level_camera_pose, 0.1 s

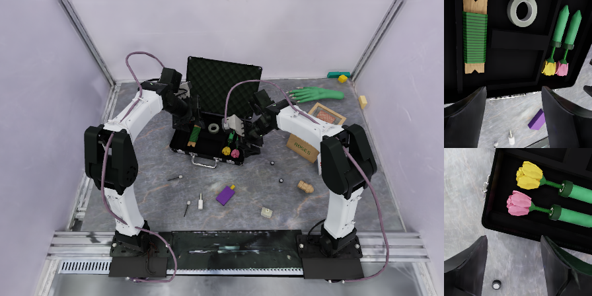R 60 781 447, -59 81 -1, -1 1 100, 58. L -122 737 516, 39 87 29, 92 -39 -5, 60. Camera 859, -2 87 50, 100 3 0
R515695362441581499499501600058 L469684379539587529592461495060

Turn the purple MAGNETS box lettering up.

R510692352447584486474499597058 L471676378561572533577436497060
